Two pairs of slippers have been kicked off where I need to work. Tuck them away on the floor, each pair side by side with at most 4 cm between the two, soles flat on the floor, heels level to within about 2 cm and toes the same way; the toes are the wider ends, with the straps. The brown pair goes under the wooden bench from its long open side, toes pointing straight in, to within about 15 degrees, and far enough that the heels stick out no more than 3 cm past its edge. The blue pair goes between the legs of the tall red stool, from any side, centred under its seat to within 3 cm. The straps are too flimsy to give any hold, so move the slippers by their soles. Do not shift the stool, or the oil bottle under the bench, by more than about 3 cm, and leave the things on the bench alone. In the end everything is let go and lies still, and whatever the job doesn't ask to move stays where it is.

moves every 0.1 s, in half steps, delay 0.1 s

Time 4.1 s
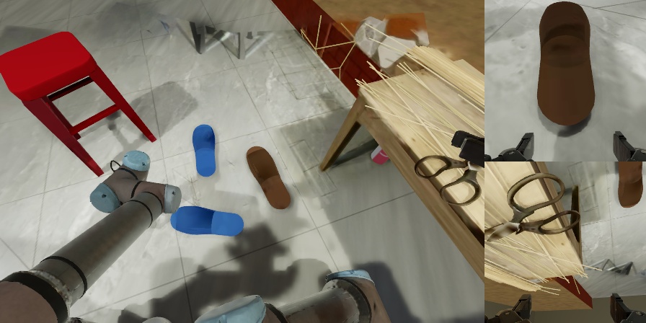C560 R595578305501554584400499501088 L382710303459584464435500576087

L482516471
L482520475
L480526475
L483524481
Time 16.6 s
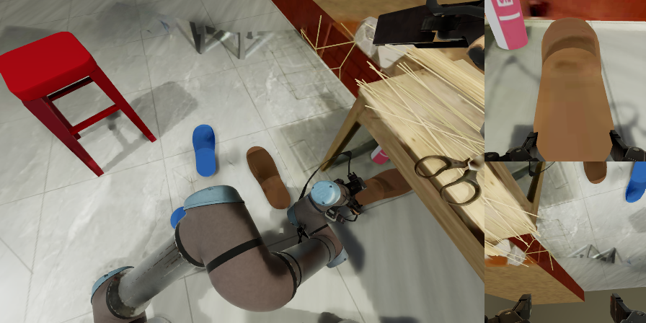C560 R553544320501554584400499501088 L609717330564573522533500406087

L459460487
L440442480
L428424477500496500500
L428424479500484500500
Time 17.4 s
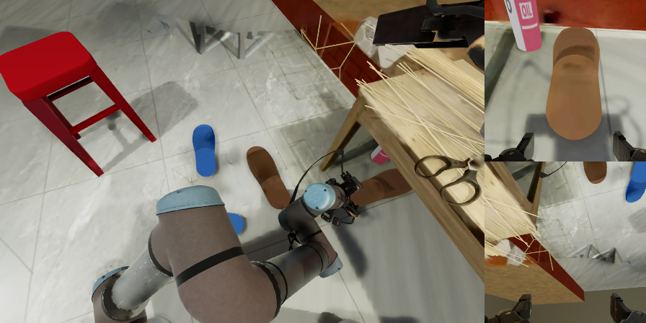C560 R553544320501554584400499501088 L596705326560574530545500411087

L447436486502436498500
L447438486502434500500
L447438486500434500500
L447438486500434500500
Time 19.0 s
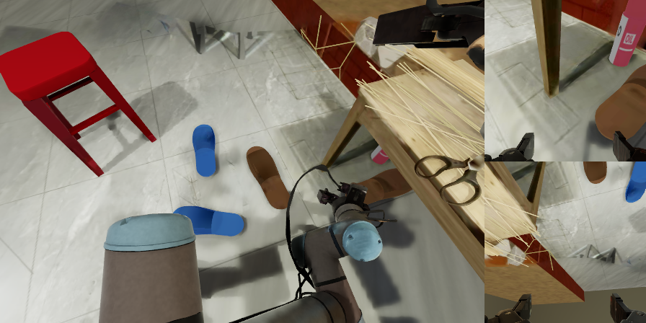C560 R553544320501554584400499501088 L579686321524573564594500465087

L500494500
L500494500
L500496500
L500496500
L500496500
L498496500
L500496500
L498496500
L500496500
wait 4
L494502498498498498500
L480512497496490498500
L460530497490480499500
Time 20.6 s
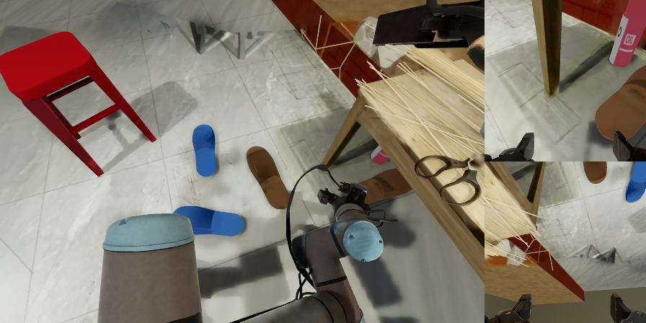C560 R553544320501554584400499501088 L579685321524573564594500465087

L433550493484466499500
L407566490480452499500
L383578488476440500500
L363584485476432502500
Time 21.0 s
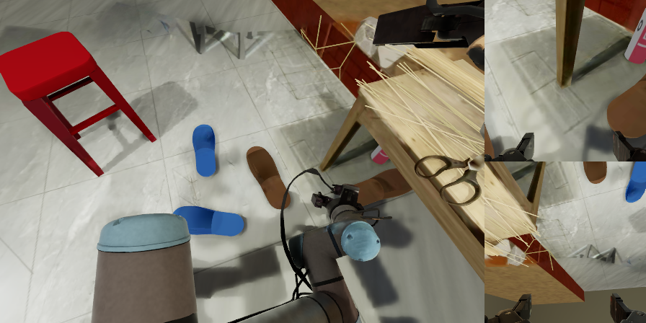C560 R553544320501554584400499501088 L571691320515578561598497480087

L348584482478426502500
L342580479482422503500
L344572477486424505500
L354560478490430505500
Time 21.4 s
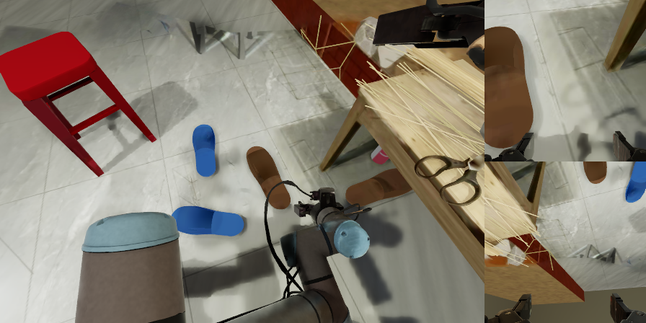C560 R553544320501554584400499501088 L554701318496583556599497511087

L374548481494440504500
L403534485498456504500
L435522488498470504500
L461514493500484502500
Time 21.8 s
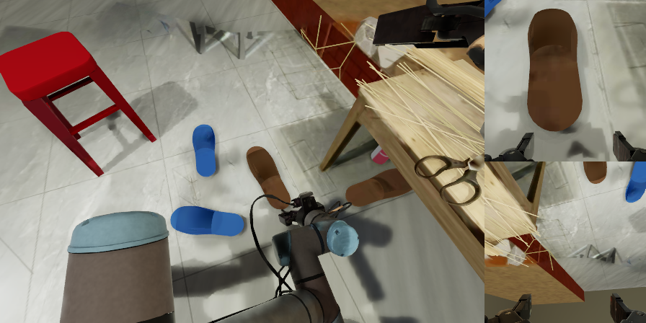C560 R553544320501554584400499501088 L540706315482584551594499534087

L478508498500492502500
L488506499
L492504501
L494502500
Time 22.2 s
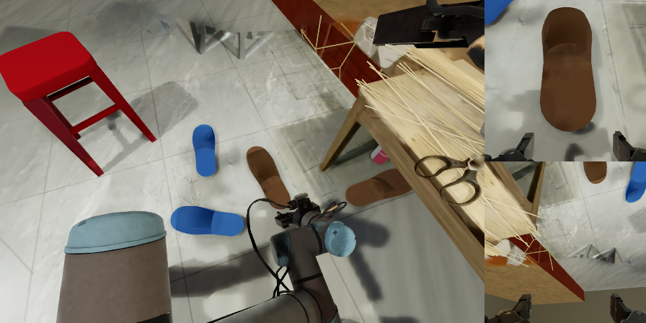C560 R553544320501554584400499501088 L538707315480584551593500537087

L494502500
L496502500
L496502500
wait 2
L494512506
L491520515
L489530521
L489532519
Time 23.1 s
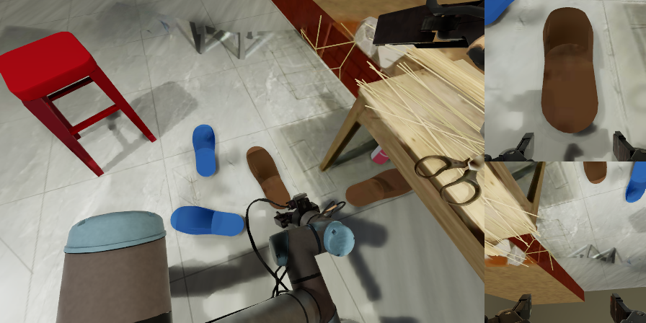C560 R553544320501554584400499501088 L537708316480584551593500537087

L487536521
L487538521
L488540523
L487536521
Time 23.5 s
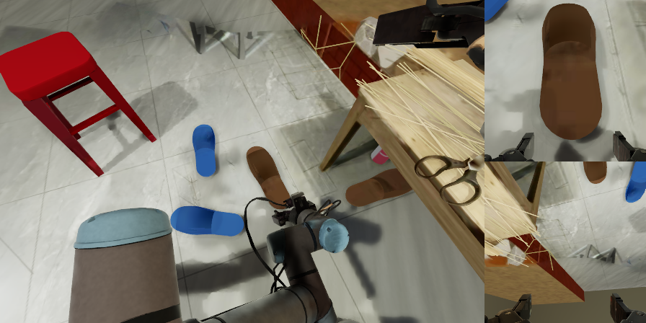C560 R553544320501554584400499501088 L536712318480584551593500537087

L488534523
L486534525
L488530523
L486526527
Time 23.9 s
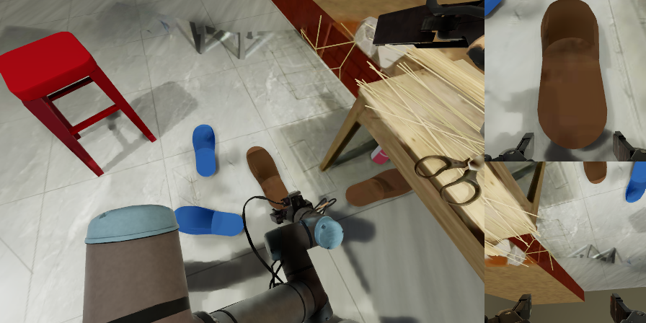C560 R553544320501554584400499501088 L535715321480584551593500537087

L486520527
L486514531
L486510531
L490506525498498500470
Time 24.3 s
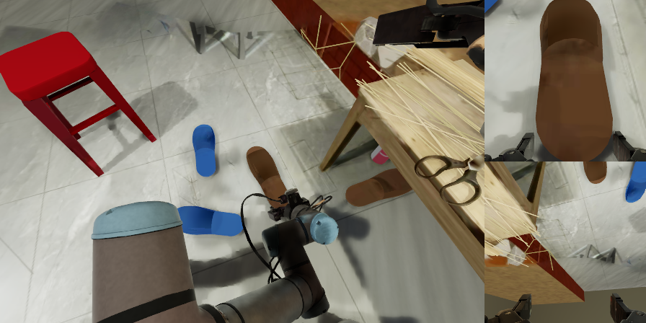C560 R553544320501554584400499501088 L533717324480584551593500537087

L493504519498498500470
L497502510498498500470
L498502504
L498504502500500500478
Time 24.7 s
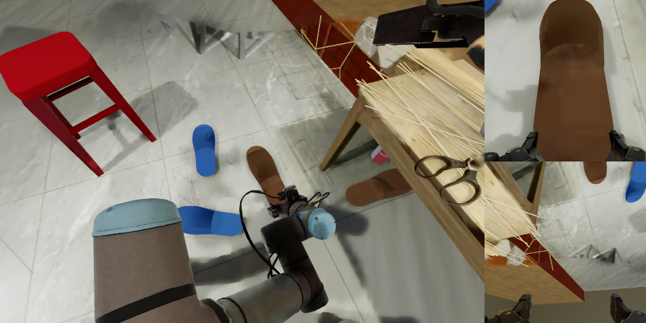C560 R553544320501554584400499501088 L532717326480584550593500538079

L498504502500500500478
L500492500500500500478
L498480500
L505462486502514502490
L514444469504526502490
L525438448504542502490
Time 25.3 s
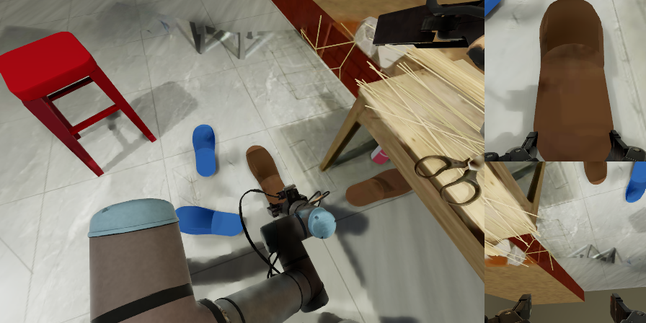C560 R553544320501554584400499501088 L532715326481584551594500535079

L532436434504554502490
L537436423504562502490
L538438417504566500490
L540438413504570500490
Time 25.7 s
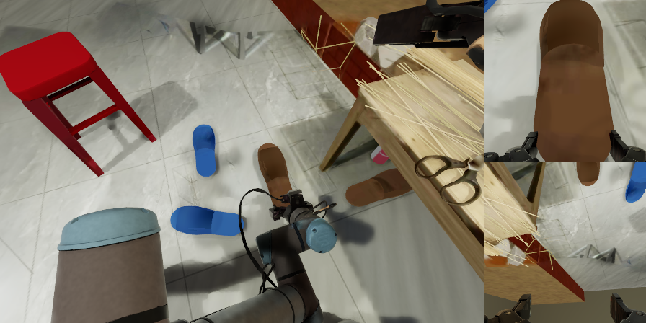C560 R553544320501554584400499501088 L536707318492583555599500513079

L540438411502570500490
L540438411502570500490
L540438411502570500490
L540440411502570500490
